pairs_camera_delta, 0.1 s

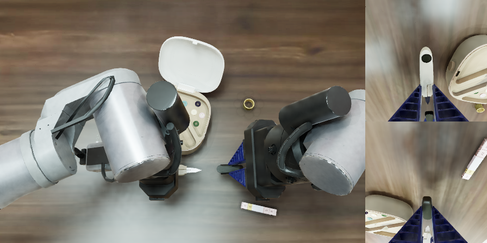R 88 81 819, -32 20 92, 4 98 -20, 15. L -17 81 814, 13 28 95, 2 -96 28, 17. Camera 866, 1 -28 -96

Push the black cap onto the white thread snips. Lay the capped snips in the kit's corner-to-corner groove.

R: position x=-7 y=+1 z=-1 rotation rx=+0.0 ry=+0.6 rz=+1.9 grip=-15 | L: position x=+7 y=-1 z=+0 rotation rx=+0.0 ry=-0.5 rz=-1.4 grip=-17
